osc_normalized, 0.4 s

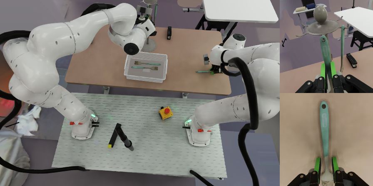R 382 -519 14, 0 -1 -100, 100 5 0, 28. L 522 -1 329, 94 -18 -30, -19 -98 0, 12. Camera -258 -5 980, 40 2 -91, 6 -100 0

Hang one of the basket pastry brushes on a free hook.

[0.000, 0.001, 0.000, 0.009, -0.001, 0.000, 1.00, -0.151, 0.026, 0.049, 0.047, 0.263, 0.001, 0.38]
